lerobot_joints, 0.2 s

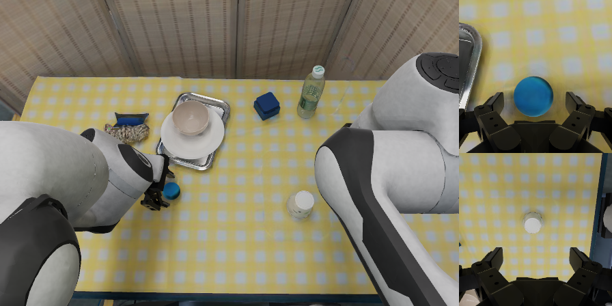R joints -1 -41 -1 -155 1 113 46, 327 -255 313, 0 2 -100, -100 4 1, 85. L joints -18 13 8 -150 -58 152 96, 384 152 37, -5 -37 -93, -99 13 0, 80. Camera 126 -22 898, 40 -1 -92, -3 -100 0
{"right_j1.pos": -0.7, "right_j2.pos": -41.3, "right_j3.pos": -0.6, "right_j4.pos": -154.5, "right_j5.pos": 0.8, "right_j6.pos": 113.2, "right_j7.pos": 45.6, "right_grip.pos": 100, "left_j1.pos": -17.9, "left_j2.pos": 12.6, "left_j3.pos": 7.8, "left_j4.pos": -150.5, "left_j5.pos": -58.2, "left_j6.pos": 151.9, "left_j7.pos": 96.4, "left_grip.pos": 94}

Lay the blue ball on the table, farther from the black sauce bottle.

{"right_j1.pos": -0.7, "right_j2.pos": -41.3, "right_j3.pos": -0.6, "right_j4.pos": -154.5, "right_j5.pos": 0.8, "right_j6.pos": 113.2, "right_j7.pos": 45.6, "right_grip.pos": 100, "left_j1.pos": -17.9, "left_j2.pos": 14.4, "left_j3.pos": 7.0, "left_j4.pos": -149.6, "left_j5.pos": -60.4, "left_j6.pos": 152.6, "left_j7.pos": 98.0, "left_grip.pos": 94}
